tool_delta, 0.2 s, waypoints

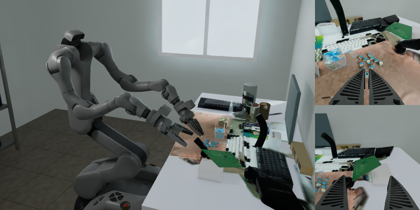R 158 666 1320, 85 44 -30, -34 1 -94, 119. L 264 762 1579, 57 63 -53, -68 0 -74, 10. Base. Camera 809, 0 34 94, 100 0 0

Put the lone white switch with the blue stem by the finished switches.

R500500500500500500499 L497507508498501501490 B500500500
